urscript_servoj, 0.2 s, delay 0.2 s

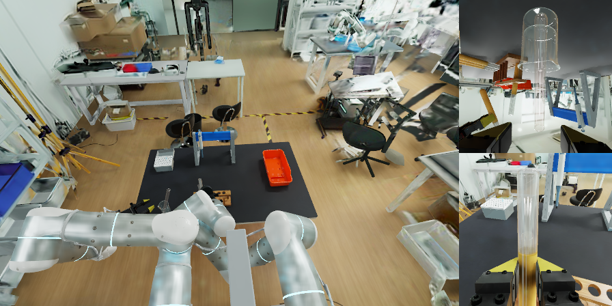R joints 30 89 -63 113 -46 173 -67, 581 139 200, 81 32 -50, 32 -94 -8, 18. L joints 109 93 68 108 -36 19 -108, 553 446 160, 57 -81 -14, 82 57 0, 44. Camera -112 23 1243, 69 -5 -72, -8 -100 -1
servoj([0.5304, 1.5620, -1.0978, 1.9764, -0.7983, 3.0271, -1.1712]) # right
rq_move(201) # right
servoj([1.9084, 1.6253, 1.1862, 1.8867, -0.6230, 0.3270, -1.8918]) # left
rq_move(122) # left

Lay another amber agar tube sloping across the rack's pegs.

servoj([0.7870, 1.5180, -0.9554, 1.6958, -0.8771, 3.3330, -1.1205]) # right
rq_move(255) # right
rq_move(119) # left
